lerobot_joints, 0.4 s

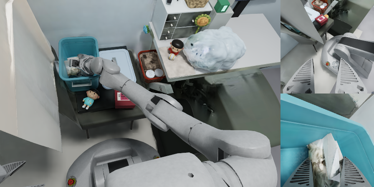R joints -12 6 -43 -48 -34 -28 29, 707 104 45, 59 34 -74, 81 -27 52, 96. L joints 155 22 -96 -162 -48 24 -58, 146 276 307, 26 -44 -86, -83 -56 3, 84. Camera 37 58 982, 41 -23 -88, -25 -96 14
{"right_j1.pos": -11.8, "right_j2.pos": 6.1, "right_j3.pos": -43.2, "right_j4.pos": -48.2, "right_j5.pos": -33.7, "right_j6.pos": -28.1, "right_j7.pos": 28.7, "right_grip.pos": 80, "left_j1.pos": 155.2, "left_j2.pos": 21.6, "left_j3.pos": -96.2, "left_j4.pos": -162.2, "left_j5.pos": -47.7, "left_j6.pos": 24.3, "left_j7.pos": -57.7, "left_grip.pos": 70}

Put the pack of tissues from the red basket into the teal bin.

{"right_j1.pos": -11.2, "right_j2.pos": 6.9, "right_j3.pos": -42.9, "right_j4.pos": -46.1, "right_j5.pos": -33.5, "right_j6.pos": -26.9, "right_j7.pos": 27.8, "right_grip.pos": 72, "left_j1.pos": 155.2, "left_j2.pos": 21.1, "left_j3.pos": -95.4, "left_j4.pos": -162.5, "left_j5.pos": -47.3, "left_j6.pos": 24.4, "left_j7.pos": -57.2, "left_grip.pos": 70}
